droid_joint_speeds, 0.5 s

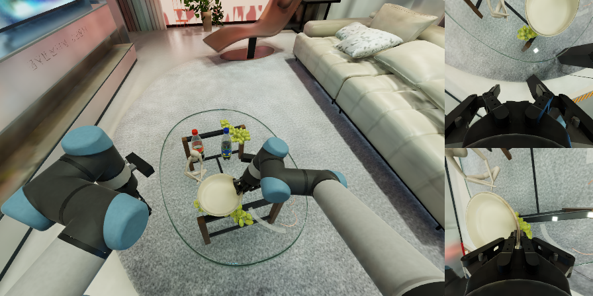R joints -189 -93 124 -118 -70 -12, 432 -98 163, 0 35 -94, 4 -94 -35, 8. L joints -203 -116 115 -88 -91 18, 329 248 314, -3 -1 -100, -66 -75 3, 85. Camera 65 -13 850, 67 -3 -74, -7 -100 -3

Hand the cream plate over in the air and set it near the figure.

[0.48, 0.08, 0.01, -0.26, 0.08, 0.47, 1.00, 0.00, 0.00, 0.00, 0.00, 0.00, 0.00, 0.00]
